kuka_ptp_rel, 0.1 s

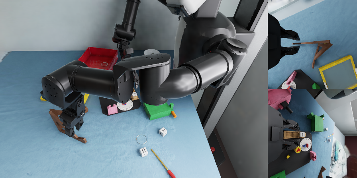R joints -119 -34 155 -113 -64 -15 25, 315 -23 49, -20 67 -71, 96 29 0, 40. L joints 75 142 69 -66 96 68 -7, 573 286 75, 19 -11 -98, -49 -87 0, 24. Camera 315 703 724, -1 -73 -68, -100 1 0

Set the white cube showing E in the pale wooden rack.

R: PTP_REL {A1 0.70, A2 0.49, A3 -0.26, A4 0.22, A5 0.04, A6 0.06, A7 -0.62}
R: GRIP(40.9)
L: GRIP(24.5)
